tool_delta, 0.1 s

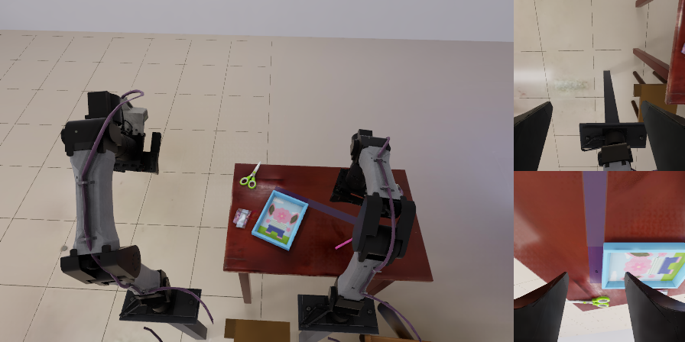R 254 845 488, 0 100 -3, -42 -2 -91, 55. L -314 654 456, 2 88 48, 100 2 -7, 87. Camera 974, 0 83 56, 100 1 0

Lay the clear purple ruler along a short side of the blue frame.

R499495493502499501501 L500500500
